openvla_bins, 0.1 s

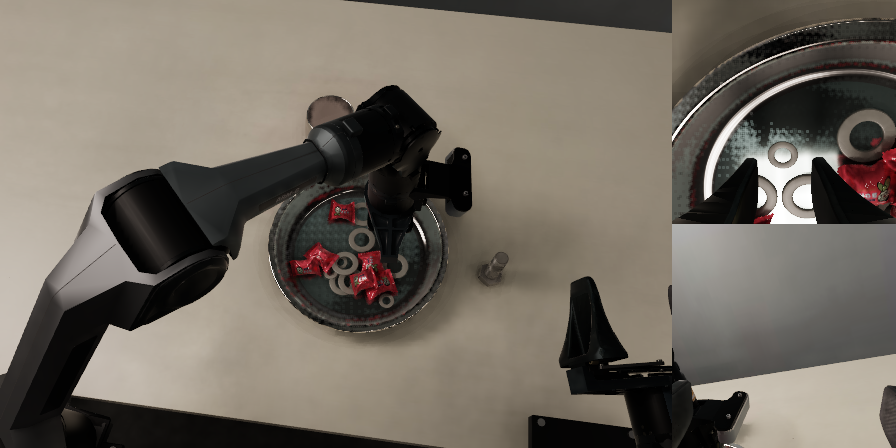R 261 62 514, -7 -92 38, 95 6 31, 100. L 70 -5 777, 3 40 91, -7 91 -40, 28. Camera 741, 0 -42 -91

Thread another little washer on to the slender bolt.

128 128 128 128 128 128 255 128 130 132 127 127 129 74
